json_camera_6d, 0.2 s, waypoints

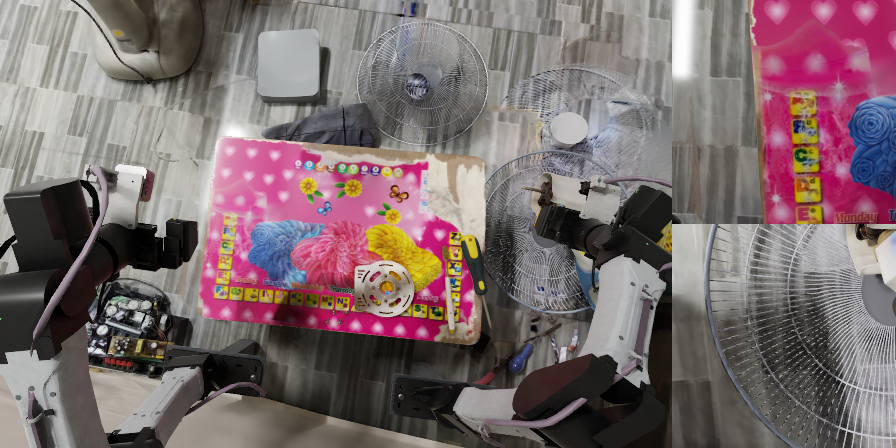R 451 -1 827, 9 -21 97, 97 26 -3, 72. L -270 -2 624, 11 -32 94, 99 13 -7, 94. Camera 1219, -3 -13 -99
{"right": {"position": [0.451, -0.001, 0.827], "rotation": [0.244, -0.942, -0.230, 0.966, 0.257, -0.031], "gripper": 0.072}, "left": {"position": [-0.270, -0.002, 0.624], "rotation": [0.104, -0.938, -0.330, 0.989, 0.134, -0.070], "gripper": 0.094}}

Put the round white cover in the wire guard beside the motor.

{"right": {"position": [0.412, 0.019, 0.809], "rotation": [0.298, -0.925, -0.236, 0.946, 0.320, -0.060], "gripper": 0.072}, "left": {"position": [-0.270, -0.002, 0.624], "rotation": [0.104, -0.938, -0.331, 0.988, 0.134, -0.070], "gripper": 0.094}}
